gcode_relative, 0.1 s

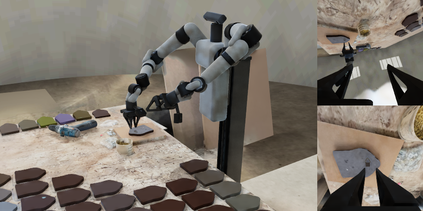R 428 -22 61, -3 9 -100, 97 26 0, 26. L 400 223 239, 64 -53 -55, 74 62 26, 90. Camera 914 1700 824, -32 -88 -34, -94 34 0

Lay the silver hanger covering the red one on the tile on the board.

T1 G91 G1 X0.0 Y-0.1 Z0.0 A4.0 B0.9 C0.0 S27.8
T2 G91 G1 X0.0 Y0.0 Z0.0 A0.0 B0.0 C0.0 S90.0
